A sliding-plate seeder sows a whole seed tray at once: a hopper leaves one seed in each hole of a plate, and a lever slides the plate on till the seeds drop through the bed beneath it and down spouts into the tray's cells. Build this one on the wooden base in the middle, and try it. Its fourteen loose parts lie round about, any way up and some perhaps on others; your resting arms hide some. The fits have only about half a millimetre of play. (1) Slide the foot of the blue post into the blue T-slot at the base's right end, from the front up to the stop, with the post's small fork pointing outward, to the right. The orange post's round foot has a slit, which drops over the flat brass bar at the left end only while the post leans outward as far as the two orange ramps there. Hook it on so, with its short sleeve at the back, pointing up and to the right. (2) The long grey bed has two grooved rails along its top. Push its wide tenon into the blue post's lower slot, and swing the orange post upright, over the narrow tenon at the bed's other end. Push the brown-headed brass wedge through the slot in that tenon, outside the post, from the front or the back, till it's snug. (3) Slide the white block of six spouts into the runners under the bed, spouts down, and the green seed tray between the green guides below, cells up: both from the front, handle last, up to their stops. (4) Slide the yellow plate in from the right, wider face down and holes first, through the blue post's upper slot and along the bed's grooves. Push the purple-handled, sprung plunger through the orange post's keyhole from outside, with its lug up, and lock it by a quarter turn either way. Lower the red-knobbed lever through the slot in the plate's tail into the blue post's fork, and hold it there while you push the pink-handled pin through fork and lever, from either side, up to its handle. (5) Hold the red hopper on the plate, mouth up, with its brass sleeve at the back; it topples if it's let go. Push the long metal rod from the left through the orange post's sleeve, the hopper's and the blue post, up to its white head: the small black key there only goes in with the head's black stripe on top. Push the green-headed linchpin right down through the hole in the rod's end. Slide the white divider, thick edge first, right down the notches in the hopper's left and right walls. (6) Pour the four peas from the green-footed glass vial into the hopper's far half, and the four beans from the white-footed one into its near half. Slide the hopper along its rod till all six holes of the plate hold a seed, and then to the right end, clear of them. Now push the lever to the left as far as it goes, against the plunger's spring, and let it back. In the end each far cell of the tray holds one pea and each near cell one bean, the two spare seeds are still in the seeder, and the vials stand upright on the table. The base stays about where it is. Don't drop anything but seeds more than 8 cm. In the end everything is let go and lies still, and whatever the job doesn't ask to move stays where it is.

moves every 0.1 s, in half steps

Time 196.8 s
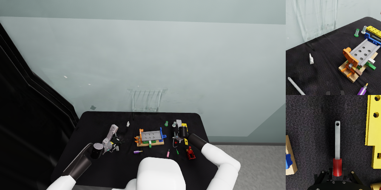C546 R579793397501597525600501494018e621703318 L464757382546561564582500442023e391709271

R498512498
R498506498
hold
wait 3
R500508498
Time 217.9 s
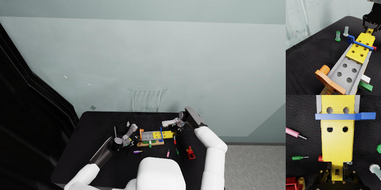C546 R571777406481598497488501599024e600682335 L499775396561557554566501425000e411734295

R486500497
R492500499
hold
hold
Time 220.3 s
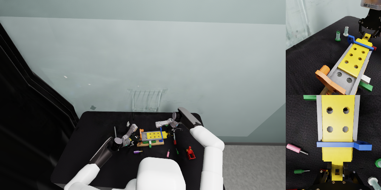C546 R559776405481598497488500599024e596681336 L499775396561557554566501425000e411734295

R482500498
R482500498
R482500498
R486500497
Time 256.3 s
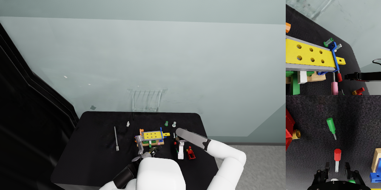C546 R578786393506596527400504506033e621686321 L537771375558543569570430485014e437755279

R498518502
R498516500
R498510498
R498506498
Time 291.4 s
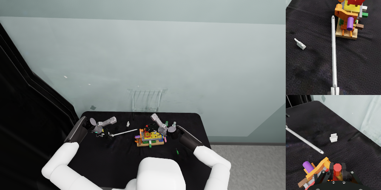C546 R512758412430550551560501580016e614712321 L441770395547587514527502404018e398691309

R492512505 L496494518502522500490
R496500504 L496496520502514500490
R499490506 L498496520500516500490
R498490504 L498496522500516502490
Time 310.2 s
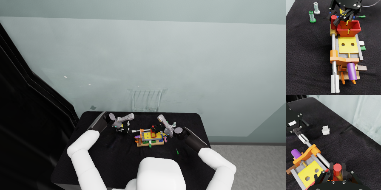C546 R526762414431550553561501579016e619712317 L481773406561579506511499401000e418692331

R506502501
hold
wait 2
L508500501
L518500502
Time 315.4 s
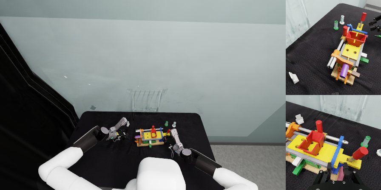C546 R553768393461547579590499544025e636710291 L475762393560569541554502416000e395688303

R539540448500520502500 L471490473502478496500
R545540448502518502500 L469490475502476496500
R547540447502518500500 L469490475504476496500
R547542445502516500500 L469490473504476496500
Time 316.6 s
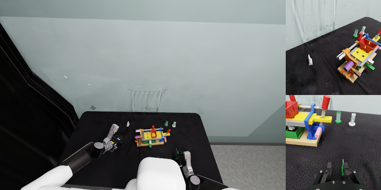C546 R576784370480536591598499521025e640710275 L466756382546562564581500441000e388687281

R530532475502502498500 L490504499
R524524480 L490504499
R516520482502500500500 L492504499
R509512489 L496502500
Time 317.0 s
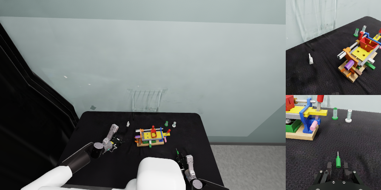C546 R581789366481534592598498521025e640710274 L465756382546562564581500442000e388687280

R506514495
R502516500
R502518502
R502518502
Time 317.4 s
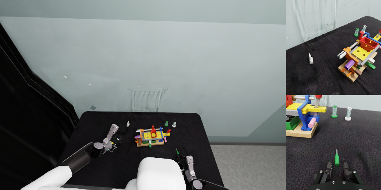C546 R582792366481534592598497521025e640712274 L465757382546562564581500442000e388687280

R502516502
R500512500
R500506498
R498504498
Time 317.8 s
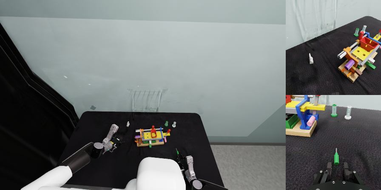C546 R582793366481534592598498521025e639713274 L465757382546562564581500442000e388687280

hold
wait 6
R497504514
R496508526
R495506533502502502500
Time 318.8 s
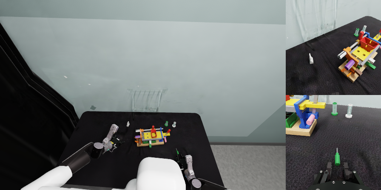C546 R582795369481534592598498521025e638715275 L464757382546562564581500442000e388687280

R497504528
R496502522
R498502520
R498502518
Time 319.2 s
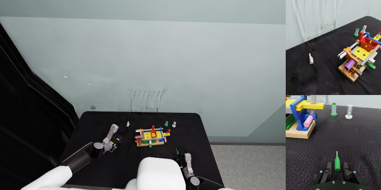C546 R581796372481534592598499520025e637717277 L464757382546562564581500442000e388687280

R499500512
R499498514
R500500516
R498500516
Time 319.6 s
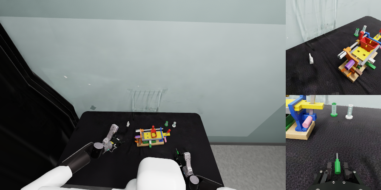C546 R580797374481534592598499520025e636718278 L464757382546562564581500442000e388687280

R499498510500500500475
R501496506500500500475
R502496504502500498485
R500496502502500498490
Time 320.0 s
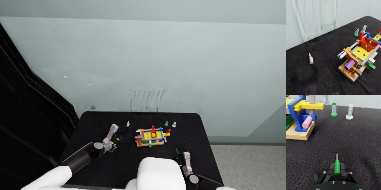C546 R580797375481534592598498520011e636718278 L464757382546562564581500442000e388687280

R502496502500500500490
R500498502500500500490
R500496502
hold
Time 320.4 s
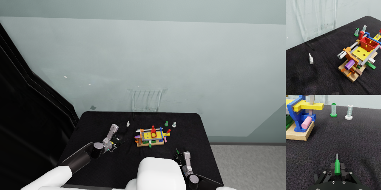C546 R580797375482534592598498520011e636718278 L464757382546562564581500442000e388687280

hold
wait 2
R500474502
R500450502
R499440506503490492490
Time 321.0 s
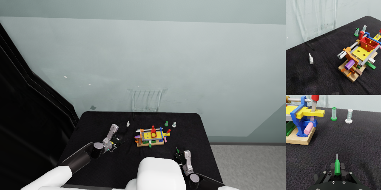C546 R580791375480534592598497522011e638714277 L464757382546562564581500442000e388687280

R496444504502482482490
R499452506504478476490
R497456508506474475490
R499462508506474473490
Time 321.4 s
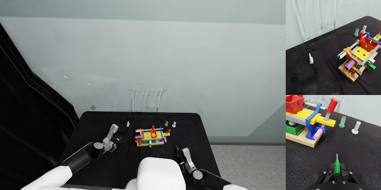C546 R578782376471536589591481538011e641706276 L464757382546562564581500442000e388687280

R501464508506474473490
R499462508506474473490
R501462510506474473490
R499460510506474473490
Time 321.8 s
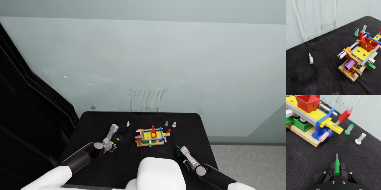C546 R577776377461540583576463554011e643699275 L464757382546562564581500442000e388687280

R499460512506474473490
R497460510506474473490
R499460510506474473490
R497460510506474473490
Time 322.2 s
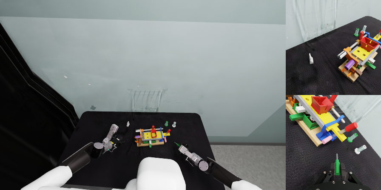C546 R576769378453546576555448565011e644694273 L464757382546562564581500442000e388687280

R499460512506476473490
R497460512506474473490
R497460510508474473490
R497458512508474473490
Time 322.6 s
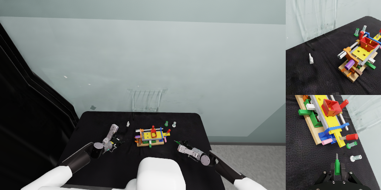C546 R575762380449553568530438572011e645691273 L464757382546562564581500442000e388687280

R495460513506474473490
R496460516506474475490
R494464519506474475490
R490466523506474475490
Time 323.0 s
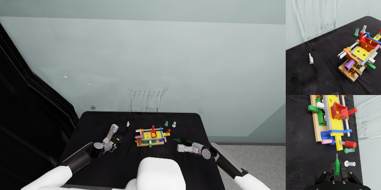C546 R574756382448562559503432574011e644691275 L464757382546562564581500442000e388687280

R484466526508474475490
R483470528508474475490
R481474528506474473490
R479478530506474473490
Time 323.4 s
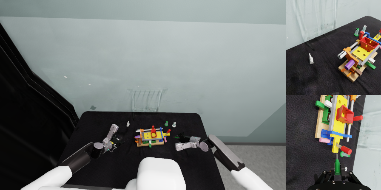C546 R571752386450570551476432569011e643694283 L464757382546562564581500442000e388687280

R475480532506472475490
R477488532506472475490
R477490534506474475490
R477494532506474475490
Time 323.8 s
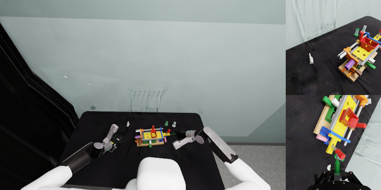C546 R567750391454576545454436561011e640696293 L464757382546562564581500442000e388687280

R475496531506472475490
R475500531504472474490e467514559
R475500531504474474490e463512560
R473498531504474476490
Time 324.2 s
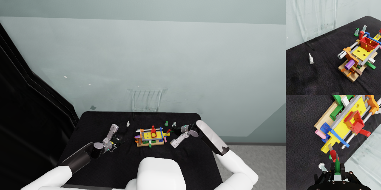C546 R562750397462584539429447546011e633698306 L464757382546562564581500442000e388687280

R477498530504474476490
R477500530504472474490
R477502530506472473490
R475502531506474473490
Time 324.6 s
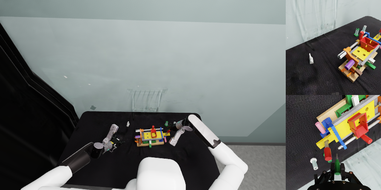C546 R558750403472589535413461529011e625697317 L464757382546562564581500442000e388687280

R477504528504474474490
R477506530504472474490e454468546
R479508530504472474490e454466545
R483508530503474472490
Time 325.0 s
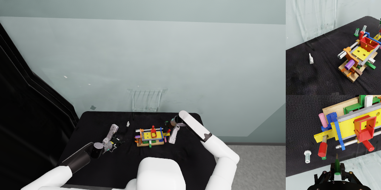C546 R554752409482593533403478510012e616692325 L464757382546562564581500442000e388687280

R481512528504474474490
R480518524504474474490
R482520520504476476490
R487514513502484484490e470482519
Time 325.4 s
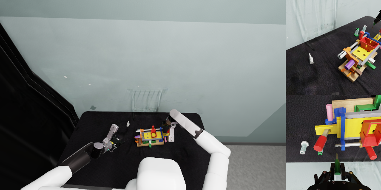C546 R550755413492594534400495492012e607691331 L464757382546562564581500442000e388687280

R491514507501492492490e481484512
R499514506501496494490
R496516504
R494518503500498496490
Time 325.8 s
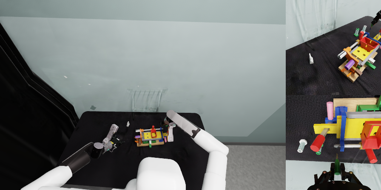C546 R549757415495594535401498489012e605689333 L464757382546562564581500442000e388687280

R498514500
R498514498
R500516500
R498518498
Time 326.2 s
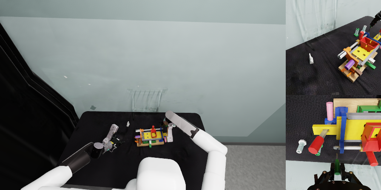C546 R549759415495594535401499488012e604690333 L464757382546562564581500442000e388687280

R500512498
R500508498
R502506498
R502506498
R502504498
R502504498
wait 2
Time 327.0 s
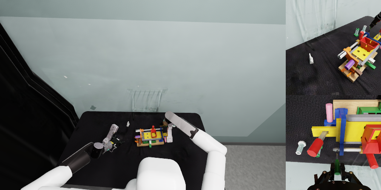C546 R548760415495594534401499489012e603690333 L464757382546562564581500442000e388687280

hold
hold
hold
R500502500
R498502500
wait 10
R500506500
R500512500
R500512500
R500512498
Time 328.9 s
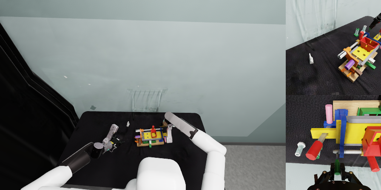C546 R548762415496594535401499489012e603691333 L464757382546562564581500442000e388687280

R500512500
R500510498
R500504500
hold
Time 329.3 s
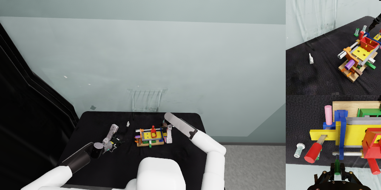C546 R548763415495594534401499489012e603692333 L464757382546562564581500442000e388687280

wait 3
R500506500
R500512500498500500490
R500516500496500500490
R500516500
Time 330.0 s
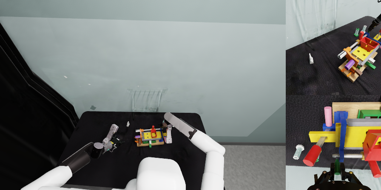C546 R548765415495594533401499489012e602693334 L464757382546562564581500442000e388687280

R500514500
R500510498
R500506500
hold
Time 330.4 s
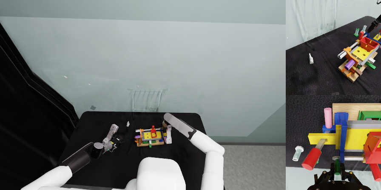C546 R548767415495594533401499488012e602693334 L464757382546562564581500442000e388687280

hold
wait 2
R500500498500500500514
R500500498500500500510
R500500498500500500508
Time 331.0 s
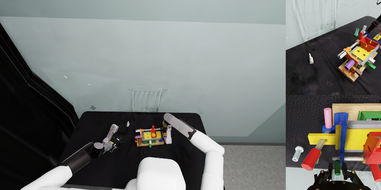C546 R548767415495594533401499488021e602693334 L464757382546562564581500442000e388687281

hold
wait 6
R501478494 L500512524504496498514
R503458486 L503524548506492497507
R503454488498504504500 L505536558504492498506
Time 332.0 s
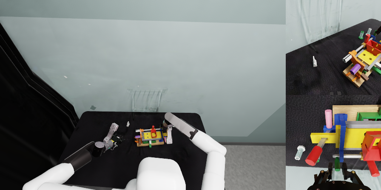C546 R548763413495595532401498489021e604692333 L464759389544559568584501445007e389688286

R505464489497510510500 L508538562504492498500
R507470489499514510500 L504540564504490498500
R507480493501508506500 L506528540
R503486494499508508500 L506528540502496500500
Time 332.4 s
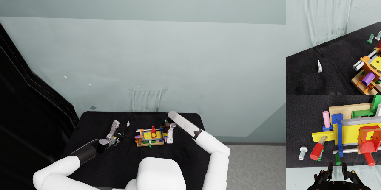C546 R549758411492595531400492497021e608690331 L465764400541557572587501450006e392691297

R505488493495516515500 L505532554504492500500
R507488493496518516500e519486490 L506540562504490498500
R506494495497512508500e513482493 L506528538
R510492495497512506500 L504528540502496500508
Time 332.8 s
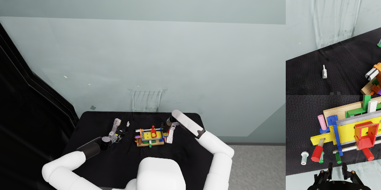C546 R550756409487595530401484507021e610688330 L465769409538554575589501454006e396693305

R507490491497516512500 L505530556504492498508
R511490491495518515500 L508536566506490497506
R507496493497510510500 L506526540504494500500
R507496493497512510500 L506530538502496500500
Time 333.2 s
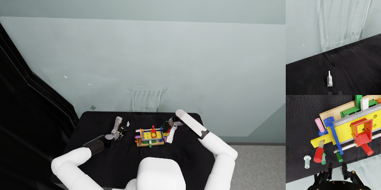C546 R552754408481594529405475518021e614688327 L466775420534551579591502459014e402698314

R509496487496520516500e523492484 L505534552504494498500
R511496489495518515500e523490484 L509534551504494498500
R517496488495520515500 L511536535
R515494485494526521500 L511538527
